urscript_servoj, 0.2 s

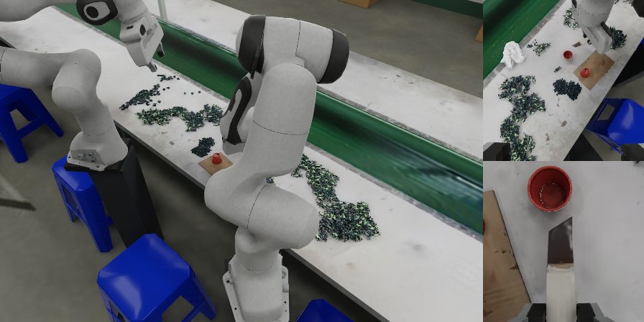R joints -36 22 25 -143 -27 158 42, 328 -65 63, -4 -3 -100, 91 -42 -2, 20. L joints 9 -74 12 -170 9 111 57, 212 237 376, 17 -20 -96, -80 -60 -1, 78. Camera -339 -629 941, 51 46 -73, 67 -74 -1
servoj([-0.6253, 0.3927, 0.4386, -2.4924, -0.4653, 2.7662, 0.7344]) # right
rq_move(189) # right
servoj([0.1604, -1.2888, 0.2164, -2.9654, 0.1647, 1.9407, 1.0023]) # left
rq_move(1) # left

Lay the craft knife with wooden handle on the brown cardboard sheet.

servoj([-0.5753, 0.3402, 0.4544, -2.5740, -0.4684, 2.8204, 0.8185]) # right
rq_move(228) # right
